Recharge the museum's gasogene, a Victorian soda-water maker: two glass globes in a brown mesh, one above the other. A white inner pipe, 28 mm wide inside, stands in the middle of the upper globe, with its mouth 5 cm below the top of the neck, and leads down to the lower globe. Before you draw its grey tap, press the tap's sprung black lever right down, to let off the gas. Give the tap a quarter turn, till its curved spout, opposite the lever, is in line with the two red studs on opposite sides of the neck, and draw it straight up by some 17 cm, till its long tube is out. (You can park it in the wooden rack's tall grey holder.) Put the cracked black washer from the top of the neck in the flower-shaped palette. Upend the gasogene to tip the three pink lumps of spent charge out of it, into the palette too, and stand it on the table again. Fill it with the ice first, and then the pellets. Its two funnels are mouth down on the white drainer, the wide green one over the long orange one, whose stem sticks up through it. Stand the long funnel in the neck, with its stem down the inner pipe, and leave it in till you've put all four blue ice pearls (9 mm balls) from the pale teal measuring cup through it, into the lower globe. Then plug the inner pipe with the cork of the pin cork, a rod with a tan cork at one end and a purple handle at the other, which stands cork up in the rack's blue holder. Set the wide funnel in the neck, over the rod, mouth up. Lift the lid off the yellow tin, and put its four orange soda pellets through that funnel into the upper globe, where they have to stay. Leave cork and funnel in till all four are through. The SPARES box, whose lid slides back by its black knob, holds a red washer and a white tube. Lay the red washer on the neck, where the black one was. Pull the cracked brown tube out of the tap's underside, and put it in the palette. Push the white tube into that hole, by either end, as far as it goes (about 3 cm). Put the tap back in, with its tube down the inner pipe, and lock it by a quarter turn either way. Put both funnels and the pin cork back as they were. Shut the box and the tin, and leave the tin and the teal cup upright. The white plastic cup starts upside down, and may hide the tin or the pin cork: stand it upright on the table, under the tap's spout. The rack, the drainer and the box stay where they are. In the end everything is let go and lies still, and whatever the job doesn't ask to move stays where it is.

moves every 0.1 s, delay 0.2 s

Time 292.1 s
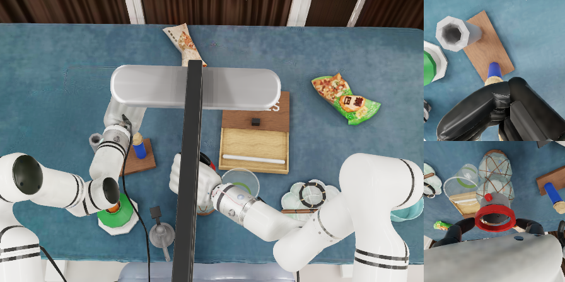C566 R493748344515587547404501529067e560660307 L452763376503600501524498597041e426664309

R500496504
R500496505
R500498503
R501498502
hold
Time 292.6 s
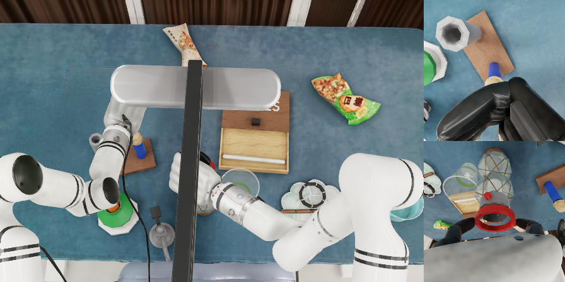C566 R493748344515586548404500529067e560660307 L452763376503600501524498597041e426664309

hold
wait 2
R500503500499501500490
R501505500
R500505500
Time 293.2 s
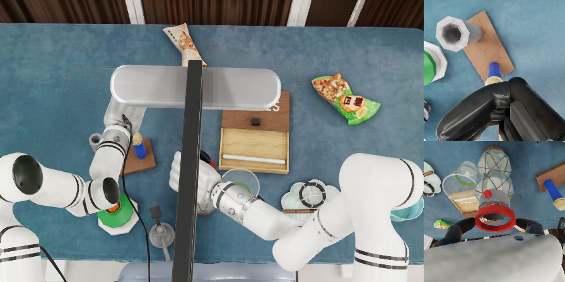C566 R493747345515586548405500530067e560660307 L452763376503600501524498597041e426664309

R500505501
R500507501
R501505500
R501505500
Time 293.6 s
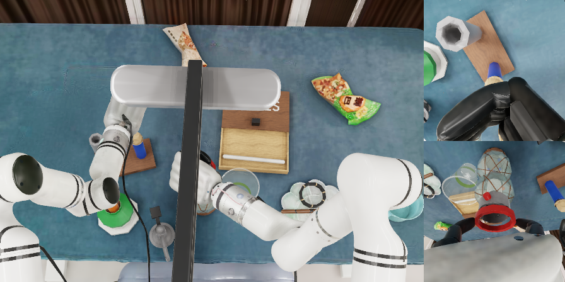C566 R493749345515587547405500531067e560662308 L452763376503600501524498597041e426664309

R500506500
R500505500
R500502500
R500502500
